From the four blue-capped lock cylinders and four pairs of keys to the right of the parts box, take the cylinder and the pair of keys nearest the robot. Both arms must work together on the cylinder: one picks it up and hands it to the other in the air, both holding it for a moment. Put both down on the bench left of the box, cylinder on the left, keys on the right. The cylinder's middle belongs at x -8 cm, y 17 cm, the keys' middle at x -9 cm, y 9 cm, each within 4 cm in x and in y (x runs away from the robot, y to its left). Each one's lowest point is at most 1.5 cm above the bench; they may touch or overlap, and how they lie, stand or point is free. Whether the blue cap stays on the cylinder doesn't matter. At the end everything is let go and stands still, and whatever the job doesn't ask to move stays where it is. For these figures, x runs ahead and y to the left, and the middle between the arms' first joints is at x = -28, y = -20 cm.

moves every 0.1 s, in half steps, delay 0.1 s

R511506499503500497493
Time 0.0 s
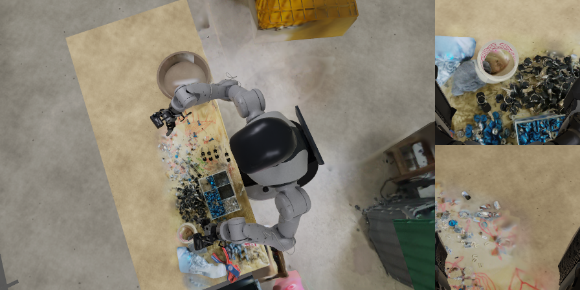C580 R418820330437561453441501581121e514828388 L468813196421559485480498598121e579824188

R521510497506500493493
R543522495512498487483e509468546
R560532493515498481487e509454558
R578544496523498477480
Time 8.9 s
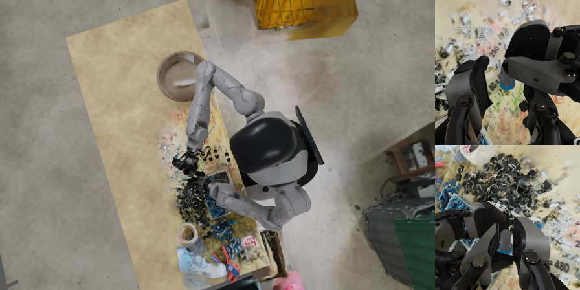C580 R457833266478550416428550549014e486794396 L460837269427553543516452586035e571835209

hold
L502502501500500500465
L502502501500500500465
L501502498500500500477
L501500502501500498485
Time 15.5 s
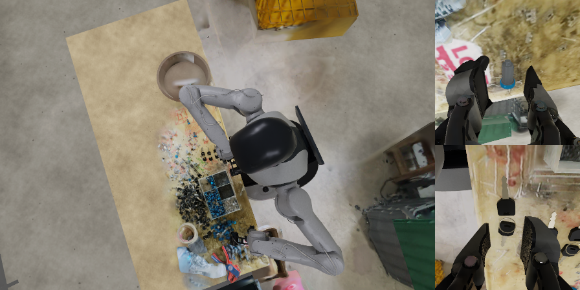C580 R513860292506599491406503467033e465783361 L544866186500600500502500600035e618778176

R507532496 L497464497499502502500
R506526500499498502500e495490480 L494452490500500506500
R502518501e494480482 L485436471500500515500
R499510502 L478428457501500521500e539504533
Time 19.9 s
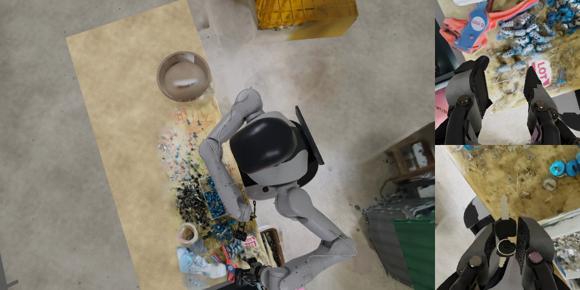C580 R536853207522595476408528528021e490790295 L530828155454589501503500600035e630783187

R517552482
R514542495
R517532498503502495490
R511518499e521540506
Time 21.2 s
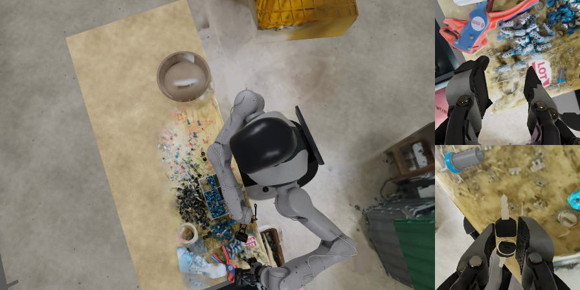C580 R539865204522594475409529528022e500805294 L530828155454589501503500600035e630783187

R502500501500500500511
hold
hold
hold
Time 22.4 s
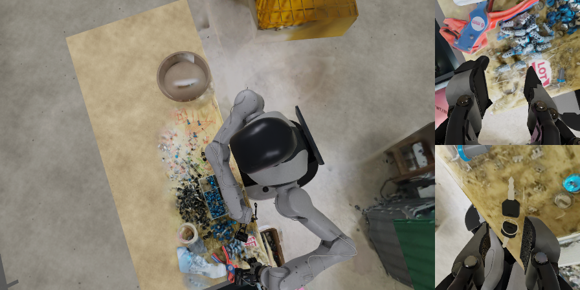C580 R538857206522594476409529528033e496801295 L530828155454589501503500600035e630783187

R459412514e451436512
R458422512e454432511
R455434507
R472464503
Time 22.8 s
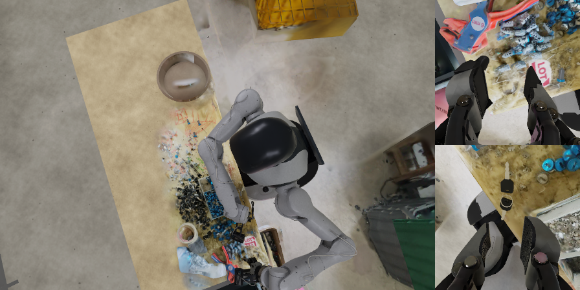C580 R531841209523594476409529528033e488791296 L530828155454589501503500600035e630783187

R487486501
hold
hold
hold
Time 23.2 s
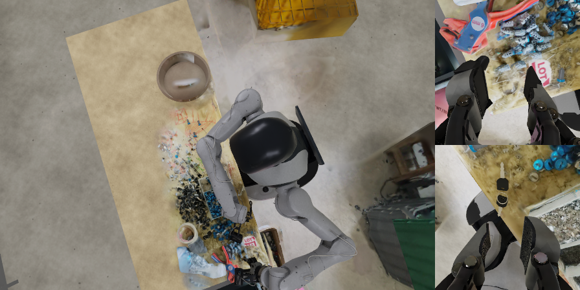C580 R529838209522594475409529528033e487789297 L530828155454589501503500600035e630783187

hold
hold
hold
hold
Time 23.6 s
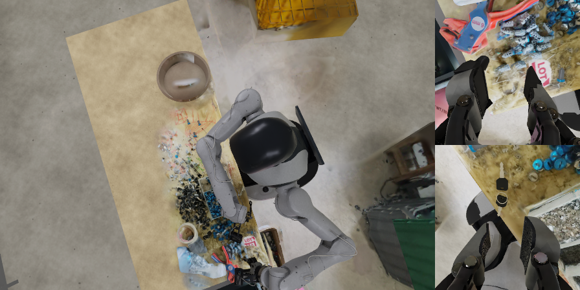C580 R529838209522594475409529528033e487789297 L530828155454589501503500600035e630783187

hold
hold
hold
hold
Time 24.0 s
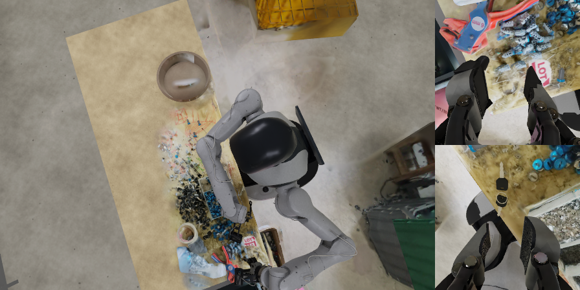C580 R529838209522594475409529529033e487789297 L530828155454589501503500600035e630783187

hold
hold
hold
hold
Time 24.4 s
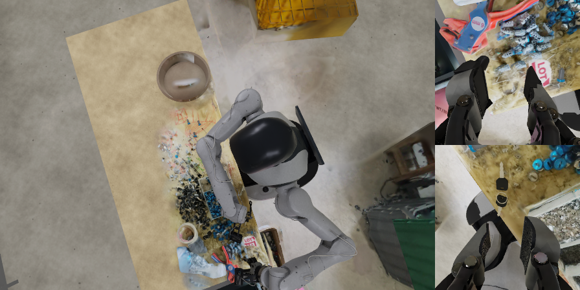C580 R529838209522594475409529529033e487789297 L530828155454589501503500600035e630783187

done
